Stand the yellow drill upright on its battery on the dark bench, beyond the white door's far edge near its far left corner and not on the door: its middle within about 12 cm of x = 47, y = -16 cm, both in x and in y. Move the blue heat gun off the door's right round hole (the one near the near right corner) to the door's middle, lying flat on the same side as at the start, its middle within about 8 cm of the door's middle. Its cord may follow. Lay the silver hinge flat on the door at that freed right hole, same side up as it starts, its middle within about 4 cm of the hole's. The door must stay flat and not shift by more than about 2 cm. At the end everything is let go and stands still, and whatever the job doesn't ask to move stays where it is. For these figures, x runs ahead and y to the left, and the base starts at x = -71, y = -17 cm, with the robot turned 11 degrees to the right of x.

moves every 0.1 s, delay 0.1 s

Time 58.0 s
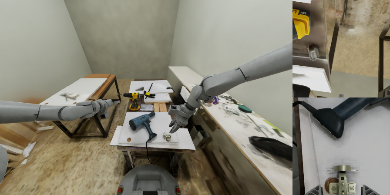C536 R544639340474596505517499598044e614504293 L422623401502554584401515493098e383518280 E500536

hold
hold
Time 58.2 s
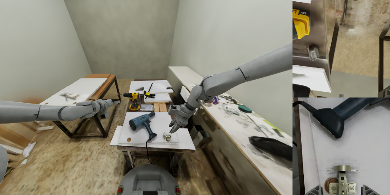C536 R544639340474596505517499598044e614504293 L422623401502554584401515493098e383518280 E500536

done
